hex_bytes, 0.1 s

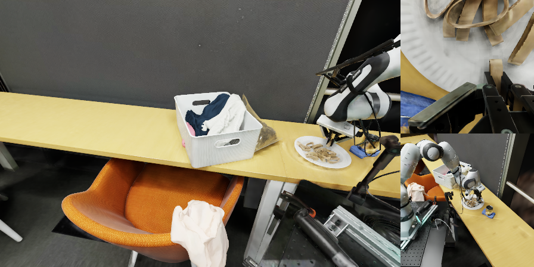R 618 516 727, 15 98 16, -67 -2 74, 13. Camera 548, 2 55 83, 100 -3 0

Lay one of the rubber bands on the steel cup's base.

7C27D977581F81F8B4FE9
